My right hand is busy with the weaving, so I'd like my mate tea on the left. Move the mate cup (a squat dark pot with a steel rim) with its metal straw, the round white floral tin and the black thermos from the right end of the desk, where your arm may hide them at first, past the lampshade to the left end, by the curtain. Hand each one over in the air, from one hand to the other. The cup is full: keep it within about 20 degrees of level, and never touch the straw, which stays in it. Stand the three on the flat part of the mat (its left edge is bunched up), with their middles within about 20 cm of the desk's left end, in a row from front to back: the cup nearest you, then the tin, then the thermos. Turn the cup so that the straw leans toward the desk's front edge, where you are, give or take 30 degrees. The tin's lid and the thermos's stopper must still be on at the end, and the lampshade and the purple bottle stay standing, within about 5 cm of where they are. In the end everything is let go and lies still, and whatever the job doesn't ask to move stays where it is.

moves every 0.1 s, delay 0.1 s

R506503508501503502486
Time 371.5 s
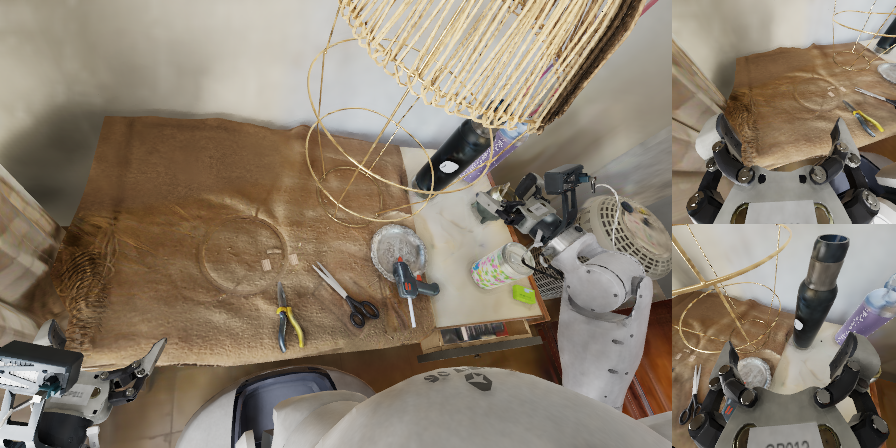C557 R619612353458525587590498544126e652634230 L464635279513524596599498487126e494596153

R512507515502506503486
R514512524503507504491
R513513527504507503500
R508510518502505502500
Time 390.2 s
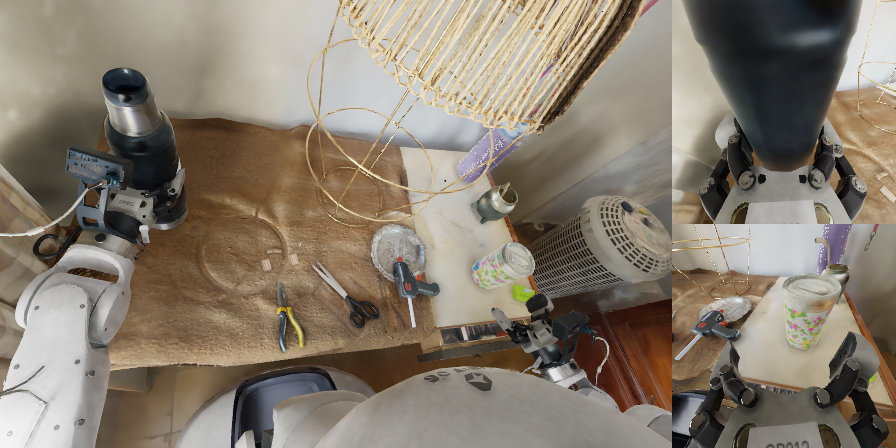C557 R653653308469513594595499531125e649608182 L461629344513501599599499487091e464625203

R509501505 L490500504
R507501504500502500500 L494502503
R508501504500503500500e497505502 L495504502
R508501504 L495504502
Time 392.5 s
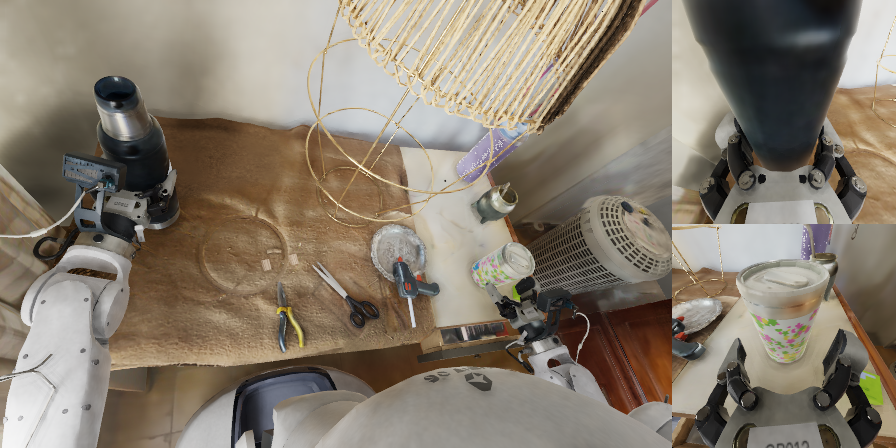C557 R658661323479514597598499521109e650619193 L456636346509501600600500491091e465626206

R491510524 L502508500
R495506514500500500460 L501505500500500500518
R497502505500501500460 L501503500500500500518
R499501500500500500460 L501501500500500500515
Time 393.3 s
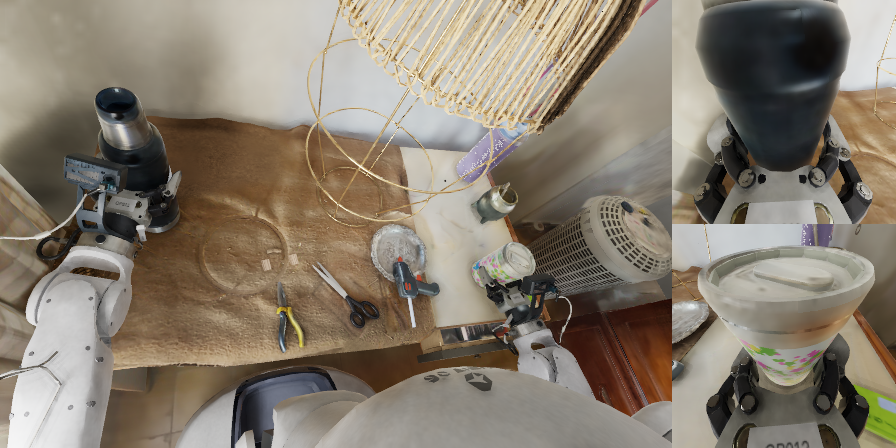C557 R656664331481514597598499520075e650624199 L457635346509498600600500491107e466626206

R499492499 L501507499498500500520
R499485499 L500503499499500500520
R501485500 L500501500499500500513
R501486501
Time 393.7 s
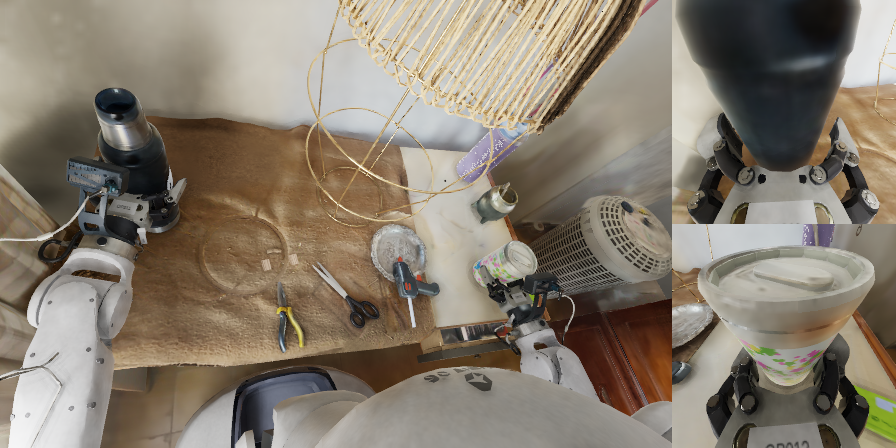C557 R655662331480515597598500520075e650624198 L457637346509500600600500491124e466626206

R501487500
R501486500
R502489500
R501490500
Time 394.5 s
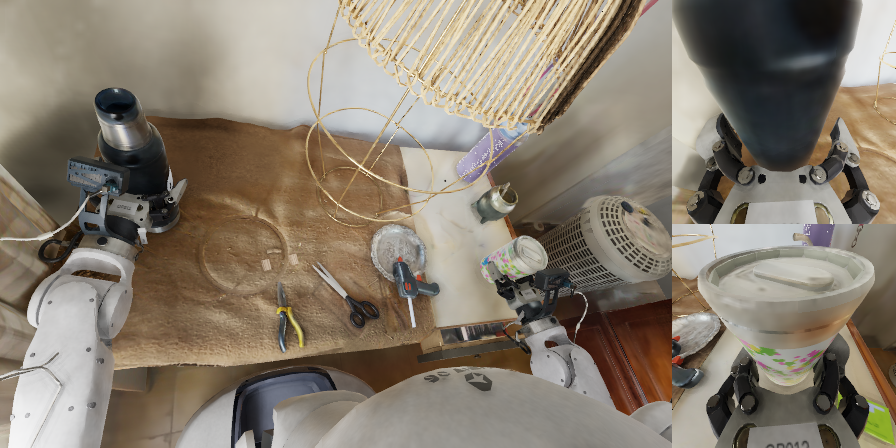C557 R655655331480515597598500520075e650622196 L457638346509500600600500491126e466626206

R501495500
R501497500
R502498500
R501498500
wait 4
R492494497500497500490 L500500490
R484490494500494500490 L500500481
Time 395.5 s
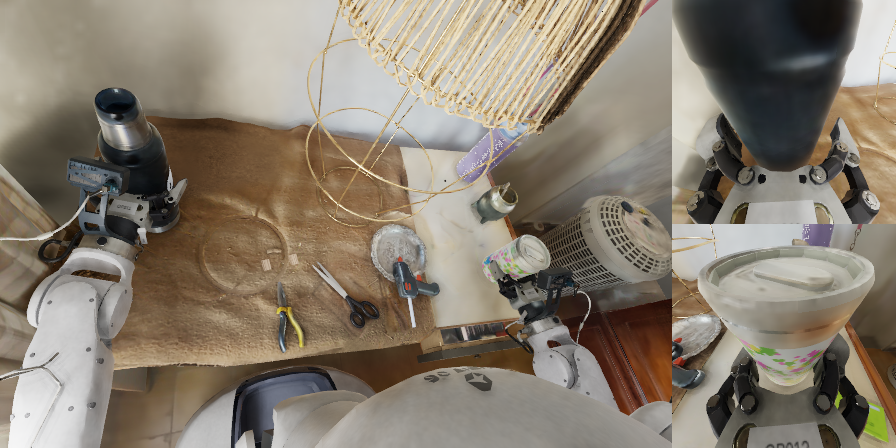C557 R655653330480514597598499520075e650621195 L457637345509500600600500491126e466626205

R474487491500490500490 L501501471500501500500
R469485489500488500490 L504501466
R467486488500488499490 L509501465500503500500
R467488488500489499490 L513501466499504500500
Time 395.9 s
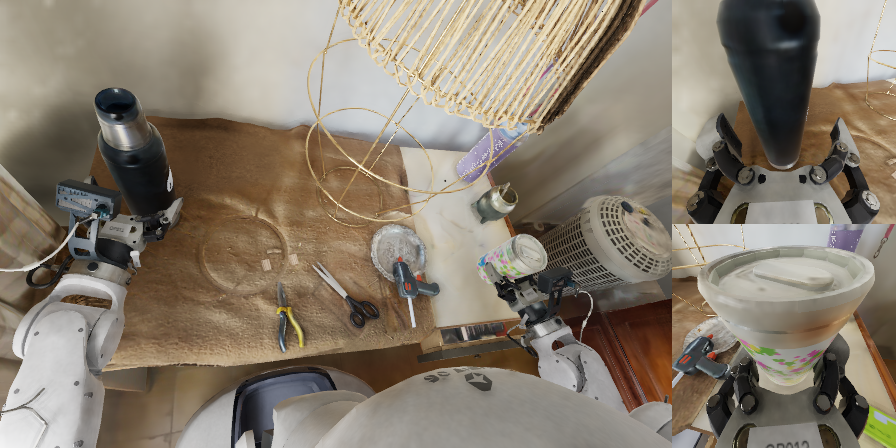C557 R646648328469514594595500531075e652618193 L457637336510500600600500490126e466624197

R465491487499489500490 L518500470499506500500
R464494487499488500490 L524499473499507500500
R463496487500488500490 L528499479499508500500
R464498486500489499490 L532498482499509500500
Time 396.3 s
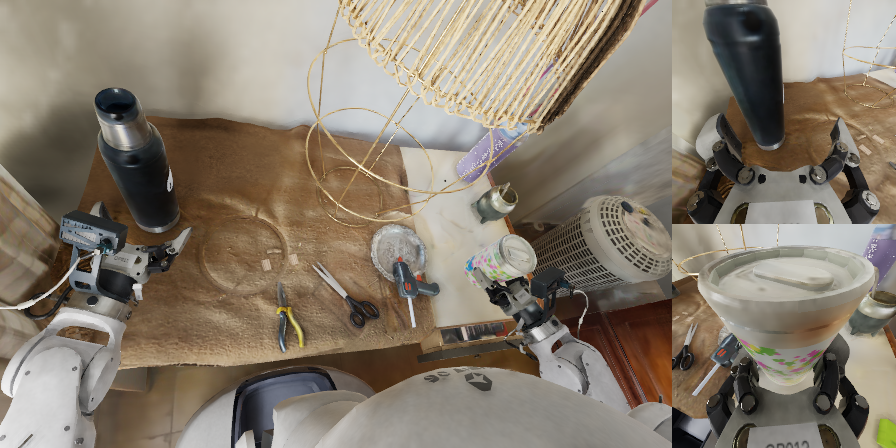C557 R631644323453514587588500547075e654615191 L465637323519502598598500481126e466619185

R463499486500489500490 L534498485499510500500
R463500486500489500490 L535499486499511500500
R463502486500489500490 L534499487499511500500
R463503485500489500490 L534499486499511500500
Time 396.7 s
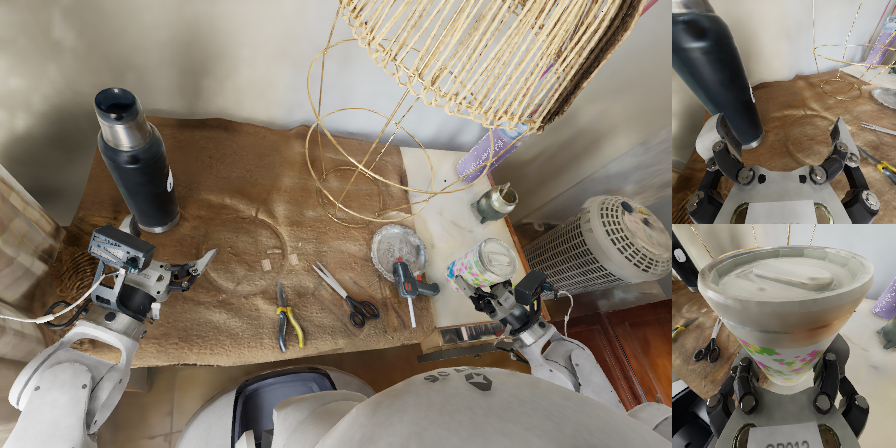C557 R617644318441514580580499559075e655614191 L478636317532503595595500468126e465616181

R463503485499490500490 L535498485499511500500
R463502486500490500490 L535498484499511501500
R463501486500489500490 L534498484499511501500e500495493
R463500486500490501490 L533499484499511500500e501496494
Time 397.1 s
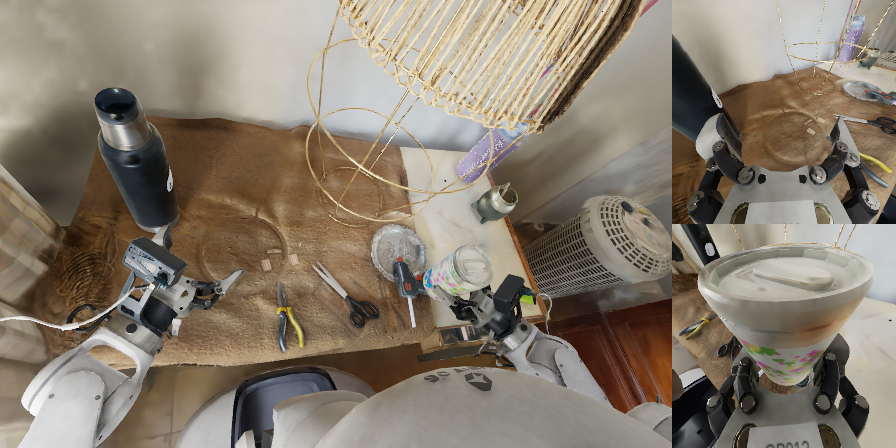C557 R602645313431515571571499570075e656614193 L491635311546505588589501453126e463613178

R463501485500490500490 L532499484499510500500
R463501485500490500490 L533499483499511500500
R463500485500489500490 L534498482499511500500
R463500485500489500490 L533498482499511500500
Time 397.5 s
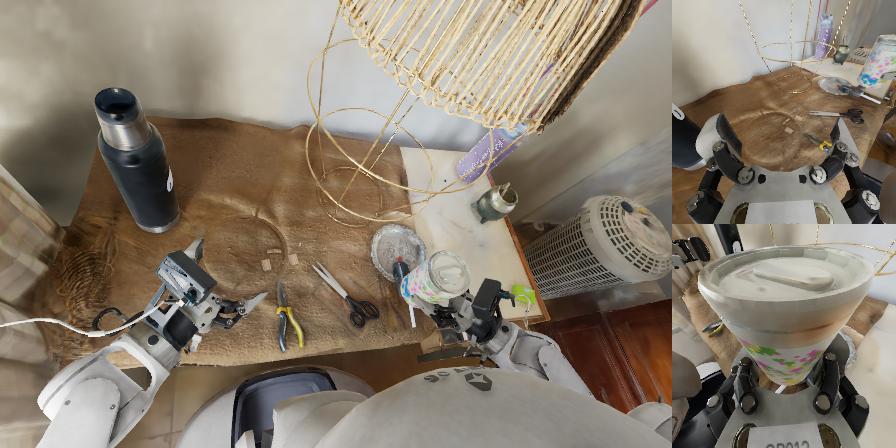C557 R588646307422514561561499579075e657616195 L504635304559506581581500441126e462611177

R464500485500490500490 L533498482499511500500
R464499485500490500490 L533498483499511500500
R463499484500490500490e505507517 L533499483499511500500
R463499484501490501490e505508519 L533499483499511501500
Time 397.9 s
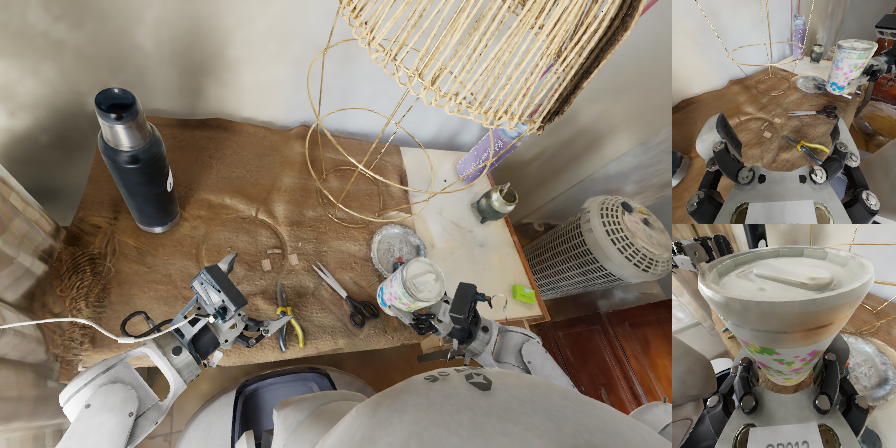C557 R574646302415515550550500586075e658619200 L516634297570507571571500429126e460610177

R463499484500489500490 L533498483499511501500
R466499486500490500490 L531497483499511501500
R478498491501494500490 L520498489499507500500
R482499492500495500490 L517499492500505500500
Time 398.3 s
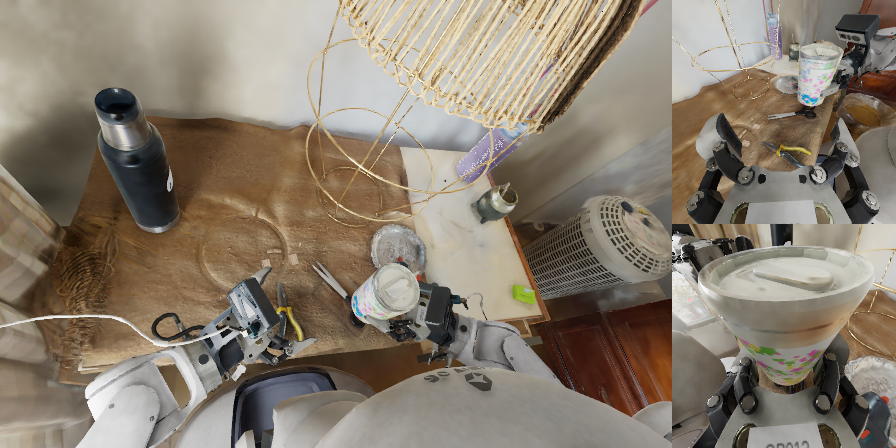C557 R562645298409514539540500592075e658622206 L527633291579509561561500421126e459609178

R482500492500495500490 L517500491500506500500
R482498492500495501490 L517499491500506500500e491498506
R486500494500496500490 L513499493500504500500e489497506
R491500496e503502510 L509499495500503500500
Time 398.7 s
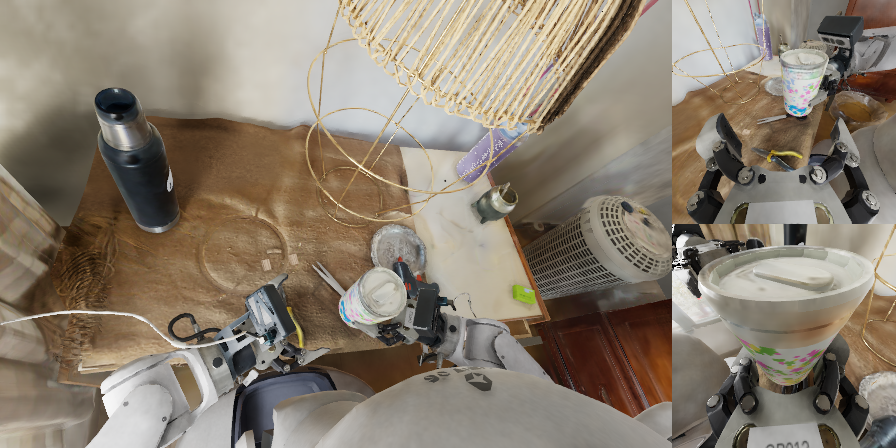C557 R554645294407514533533499594075e657625209 L534633287583510554555500416126e457609179

R492500497500498500490e504501509 L507499496499503500500
R492501496500497500490 L507499496
R492501496 L507499496500502500500
R493501496500497499490 L507499496500502500500
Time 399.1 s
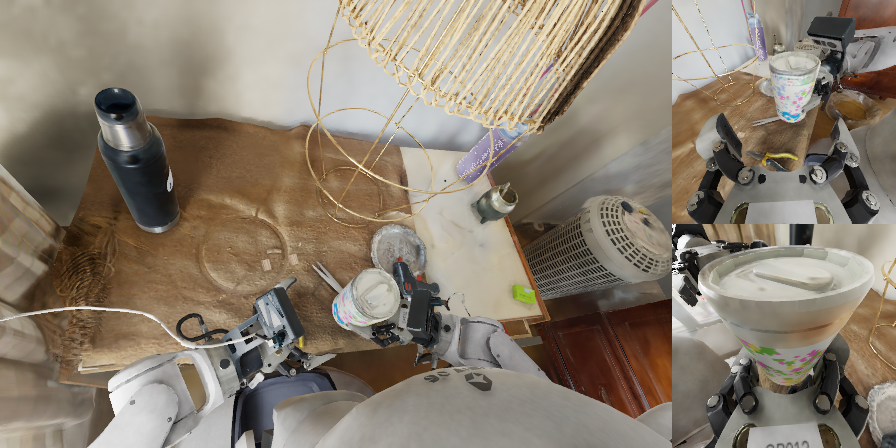C557 R551645293406514531531500595075e657626211 L536633285585511552552500415126e455609181

R493500497 L507500496500503500500e494498505
R493500498 L507500496e493498505
R495501498500498500490 L504500497
R497500498e502500505 L502500498
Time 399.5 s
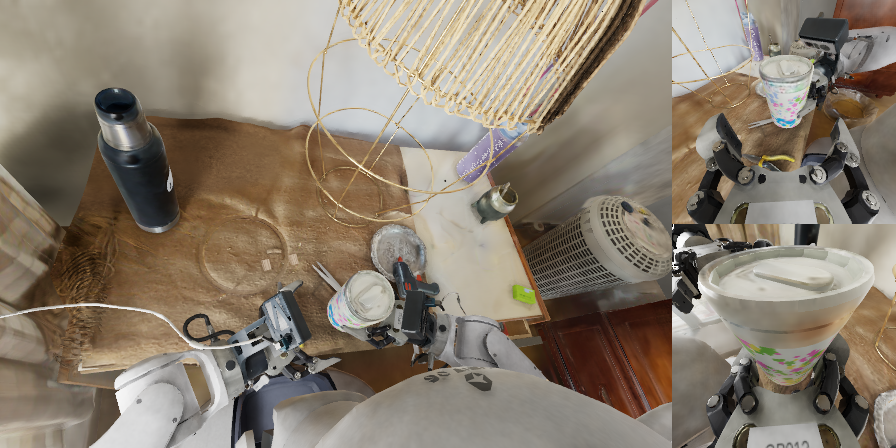C557 R549645292405514529529499596075e657627212 L538633284586511549550500413126e454609182

hold
hold
hold
hold
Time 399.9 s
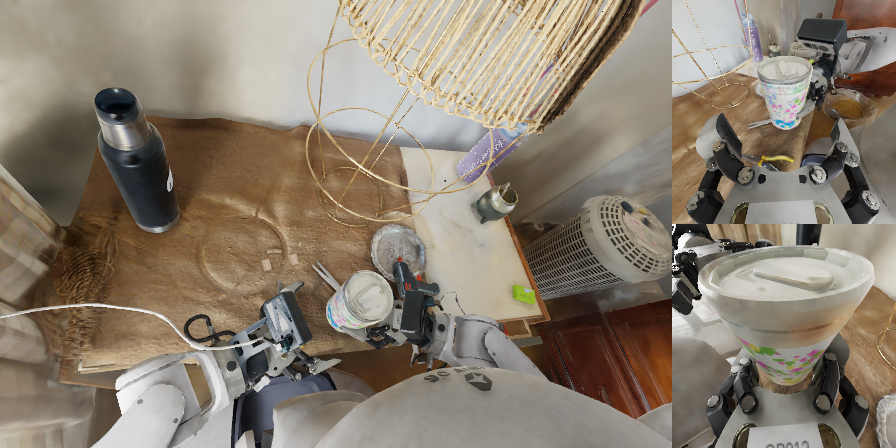C557 R548645292405514527527500596075e657627213 L539633284586511549549500413126e454609182

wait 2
L504500502
L507500504
L516500511
L523501515
L517500511
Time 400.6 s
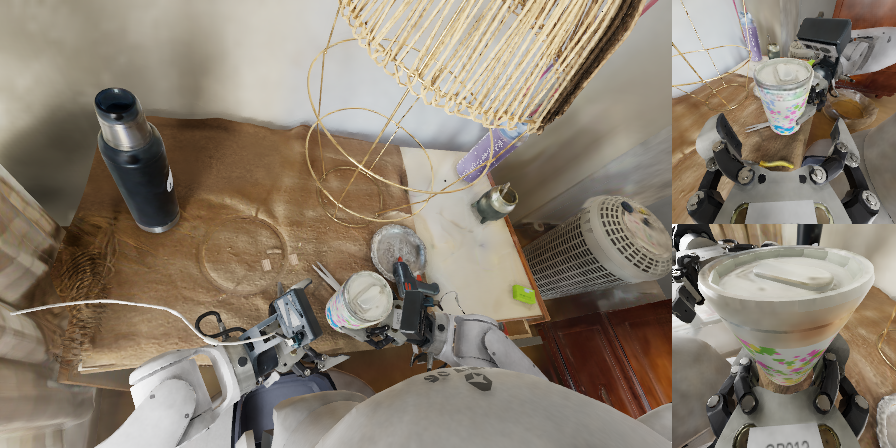C557 R548645292405514527527499596075e657627214 L543633286586511549549500413126e456612184

L515499509
L515501510
L516499510
L512500509
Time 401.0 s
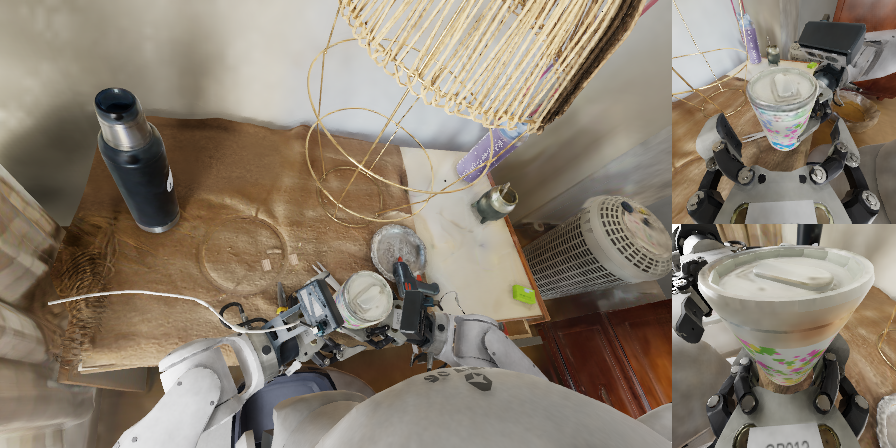C557 R548645292405514527527499596075e657627214 L550633289587511549549500413126e460617188

L507500506
L506500505500500500485
L506501504500500500485
L506500505500500500489
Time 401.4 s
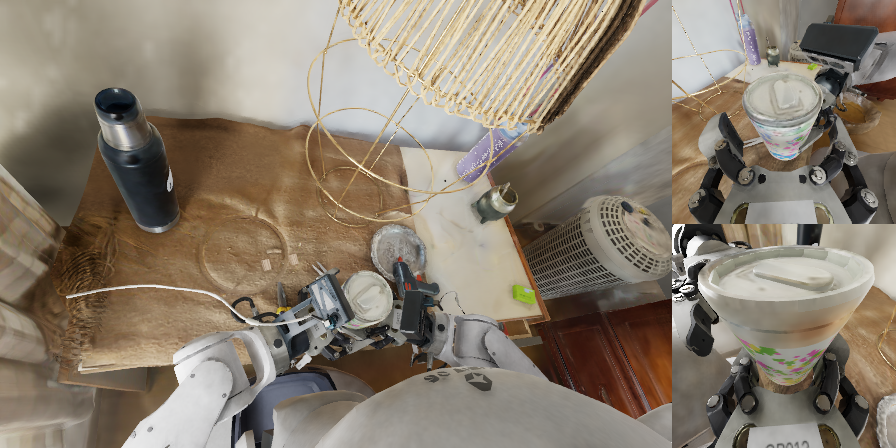C557 R548645292405514527527499596075e657627214 L553633291587510549549500413117e463620190

L506501505
L506500505
L506500504
L504500504
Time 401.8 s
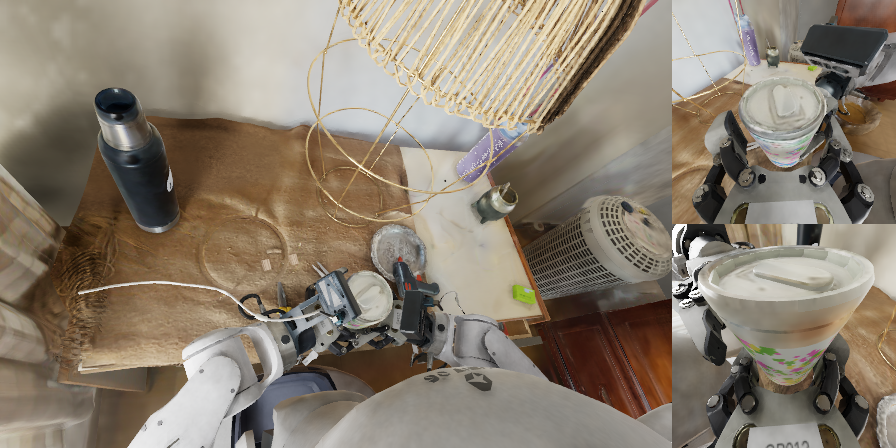C557 R548645292405514527527499596075e657627214 L555633292587511549549500413111e464622192

L502500502500500500460
L501501501500500500460
L500501501500500500460
L501500500500501500460
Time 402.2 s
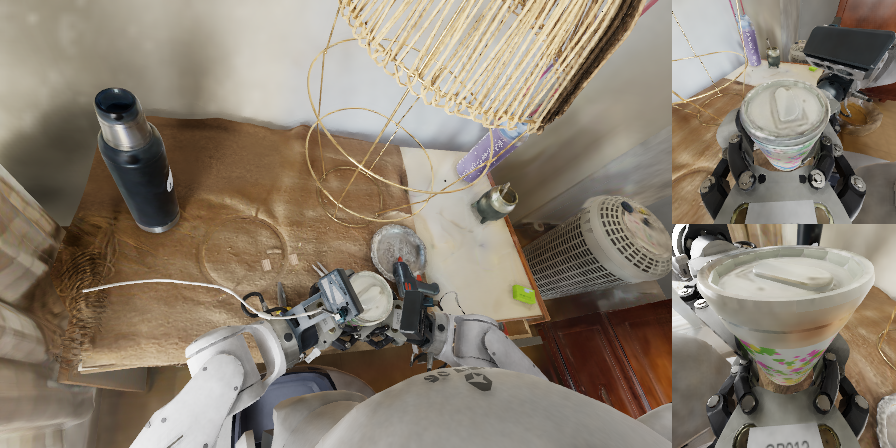C557 R548645292405514527527499596075e657627214 L556633293586510549549500413088e465622192

L501500500500500500460
L501500500500500500460
hold
hold
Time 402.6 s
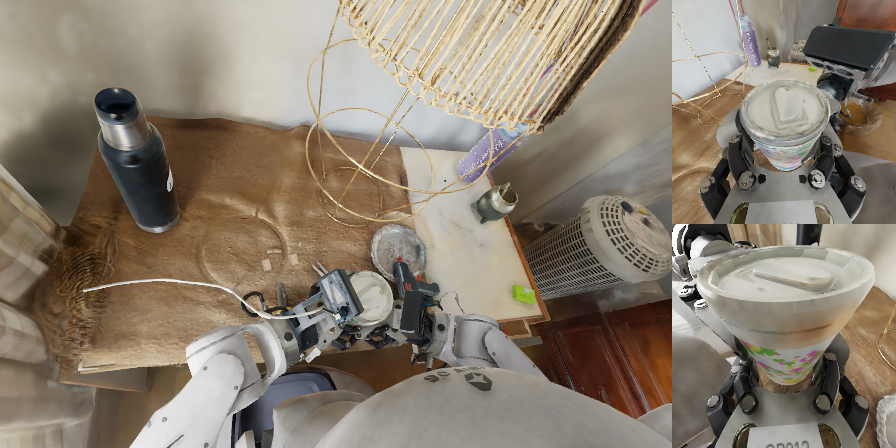C557 R548645292405514527527499596075e657627214 L556633294587510549549500413088e465622192

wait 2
R500500500500500500518
R500500500500500500518
R500500500500500500516
hold
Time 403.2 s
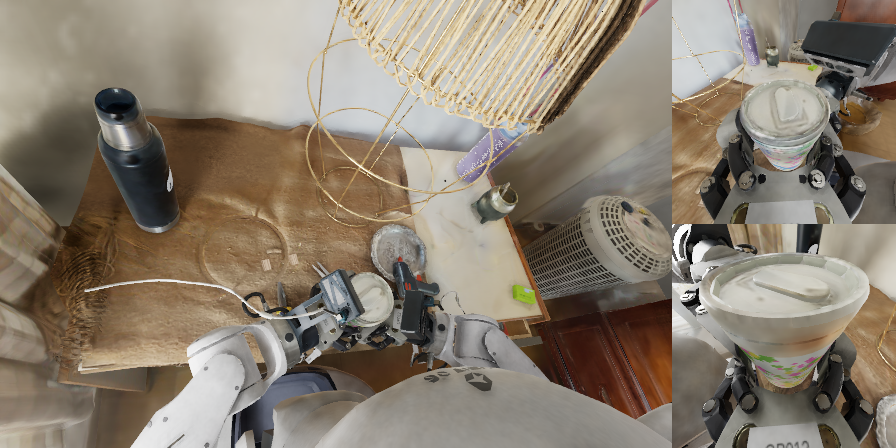C557 R548644292405514527527499596090e657627214 L557634293587511548549500413088e465623192

hold
hold
hold
R507501499500500500534 L496499499
R514501498500501500534 L492499498
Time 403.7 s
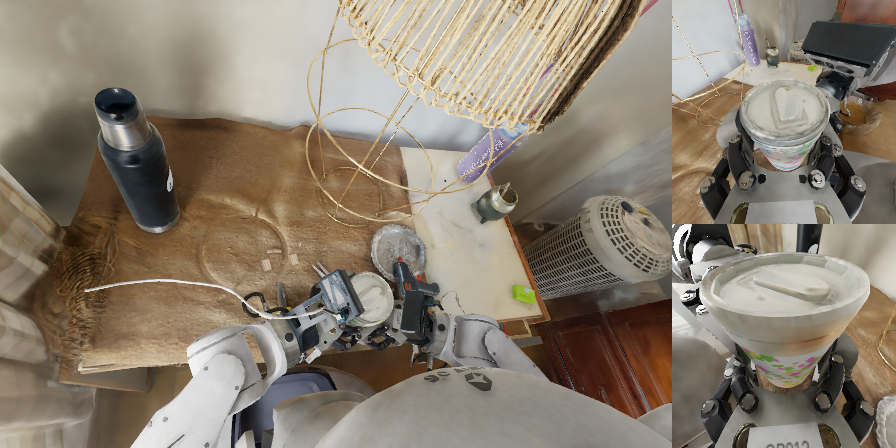C557 R548644292405514527527499596097e658626213 L556633293587511549549500413088e465622192

R525502497500501499523 L485501497
R533502497500501499506 L480502496500499501490
R537503502500502499500 L476503498500497501490
R538503506499503499500 L475503499499496500490
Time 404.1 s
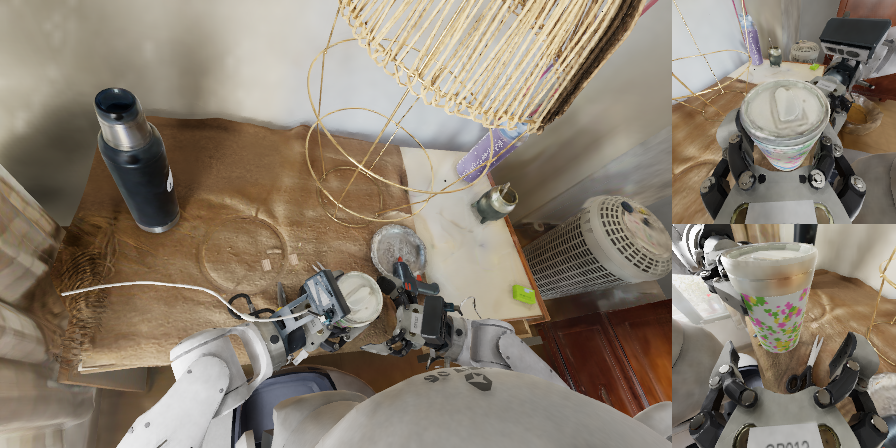C557 R558644291405513528529499596125e663620211 L550633293586510550550500414088e462620190

R537504511499504499500e520476500 L474503501499495501490
R536505514500505498500e519478503 L474503502500494501490
R534505517500505498500 L475503504500493500490
R533504520499505499500 L475505505500493501490
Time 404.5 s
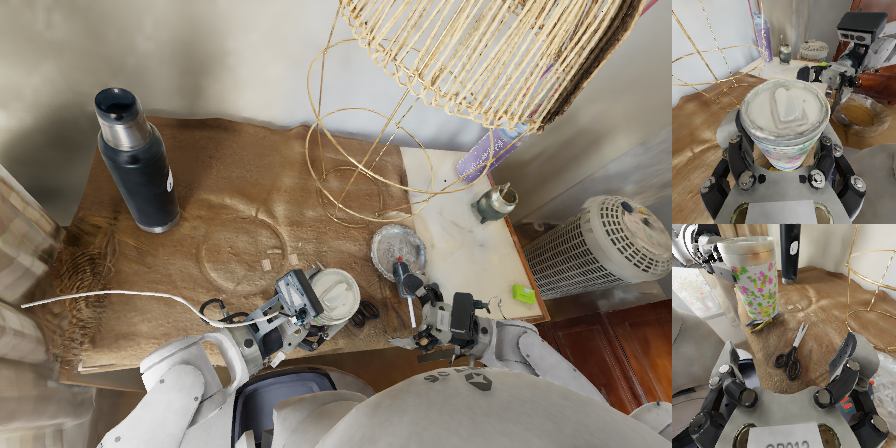C557 R572645295407514534534499594125e670612210 L540634294582510556557500418088e459616186

R532504522500506499500 L475505506500493501490
R531504523500506498500 L475505506500492501490
R530503523499506499500e509490507 L475505507499492500490
R531503524500506499500e510489509 L475505506499492500490
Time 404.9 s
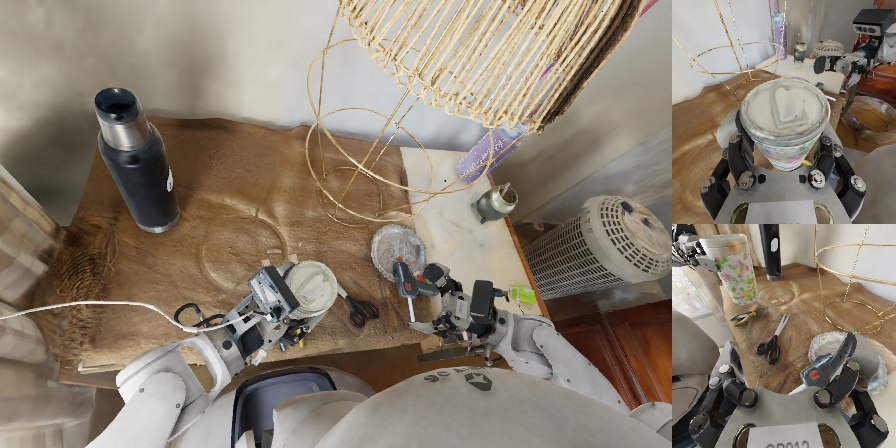C557 R585645303410515541541500591125e672609210 L531635297575510565565500424088e459613182

R531505523500506498500 L474505507500491501490e506497490
R532504523500507498500 L475505506500492501490e507498491
R532503522500507499500 L475504507500492500490
R532503522500506499500 L474504507499491500490
